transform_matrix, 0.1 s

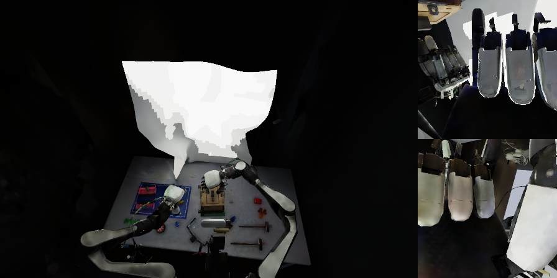R 415 -23 172, -63 5 -78, -1 -100 -6, 40, tips 44 104 70, 46 38 77, 26 76 6, 41 75 -7, 54 72 -21. L 374 164 153, -3 -65 -76, 96 -24 17, 94, tips 39 -131 70, 39 -9 76, 25 -71 7, 30 -78 -18, 50 -69 -22. Camera -42 23 1209, 64 -3 -77, -3 -100 1
right matrix: 0.777 -0.012 -0.629 0.415 0.026 -0.998 0.052 -0.023 -0.629 -0.057 -0.775 0.172; gripper: 0.040; thumb: 0.044 0.104 0.070; index: 0.046 0.038 0.077; middle: 0.026 0.076 0.006; ring: 0.041 0.075 -0.007; little: 0.054 0.072 -0.021
left matrix: 0.292 0.956 -0.031 0.374 0.717 -0.240 -0.654 0.164 -0.633 0.169 -0.756 0.153; gripper: 0.094; thumb: 0.039 -0.131 0.070; index: 0.039 -0.009 0.076; middle: 0.025 -0.071 0.007; ring: 0.030 -0.078 -0.018; little: 0.050 -0.069 -0.022

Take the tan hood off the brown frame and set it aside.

right matrix: 0.778 0.004 -0.628 0.424 -0.001 -1.000 -0.007 -0.022 -0.628 0.006 -0.778 0.175; gripper: 0.037; thumb: 0.043 0.104 0.070
